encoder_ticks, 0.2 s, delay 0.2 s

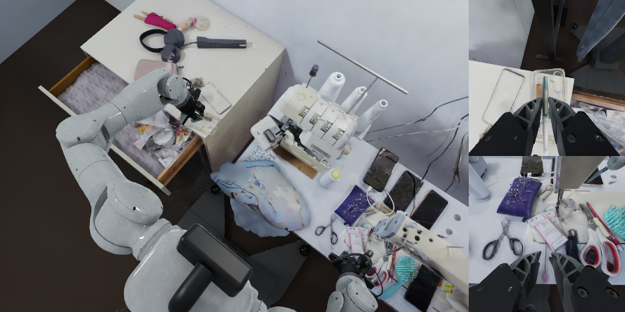R joints -138 -46 113 -132 64 48 -22, 306 -338 39, 58 0 -82, 0 -100 0, 20. L joints 63 -19 -46 -78 -6 5 -59, 406 405 -6, 21 -27 -94, -97 -21 -15, 9. Camera 94 -16 1044, 24 19 -95, 62 -78 0
474,1524,3331,544,2772,2589,1792,20,2763,1832,1524,1155,1980,2101,1373,9

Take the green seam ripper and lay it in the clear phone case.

474,1524,3330,545,2771,2588,1793,15,2772,1830,1522,1159,1982,2102,1378,0
